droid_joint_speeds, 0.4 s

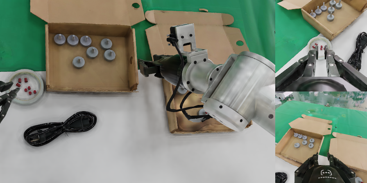R joints 45 20 -148 87 14 -64 132, 463 -66 89, 49 12 -87, 23 -97 -1, 39. L joints -16 -54 111 -66 -118 44 3, 390 280 98, 49 -51 -71, -72 -69 0, 15. Camera 141 210 865, 28 -28 -92, -11 -96 26

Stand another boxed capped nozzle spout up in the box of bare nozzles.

[-0.17, 1.11, 0.01, 0.28, 1.08, 0.88, -1.23, 0.67, 0.09, -0.07, -0.04, -0.10, -0.02, -0.04, -0.04, 0.90]
